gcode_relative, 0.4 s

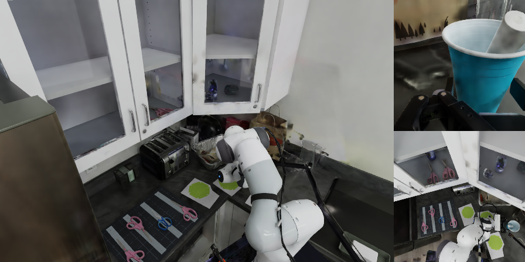R 485 -490 56, -5 -95 -29, -100 5 1, 74. Camera -211 460 1067, 71 -46 -54, -55 -84 0

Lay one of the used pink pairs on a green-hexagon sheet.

G91 G1 X0.0 Y0.0 Z0.0 A-0.1 B-0.2 C0.3 S87.4
